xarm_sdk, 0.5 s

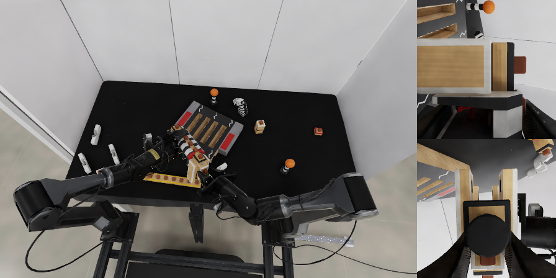R 132 -18 186, 67 60 -44, -54 80 27, 31. L 265 69 182, 72 -62 -30, 27 -15 95, 61. Camera -158 -24 922, 50 0 -87, 3 -100 2
right.set_servo_cartesian([132.1, -17.7, 185.9, 148.5, 59.1, -173.4])
right.set_gripper_position(261)
left.set_servo_cartesian([265.2, 69.2, 182.1, 107.7, 3.6, 50.3])
left.set_gripper_position(513)

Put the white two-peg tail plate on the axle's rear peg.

right.set_servo_cartesian([129.8, -19.4, 186.9, 148.5, 58.6, -173.0])
right.set_gripper_position(385)
left.set_servo_cartesian([266.4, 71.1, 182.5, 107.9, 3.6, 50.7])
left.set_gripper_position(170)
